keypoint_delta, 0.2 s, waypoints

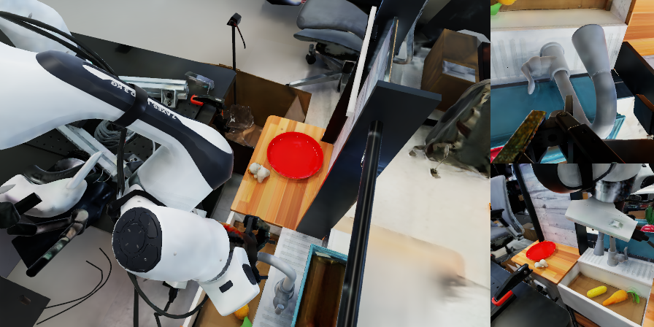R 43 611 158, 48 86 16, 22 -30 93, 64. Camera 914, 0 84 54, 100 0 0

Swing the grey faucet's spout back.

R498501503501499504499501496
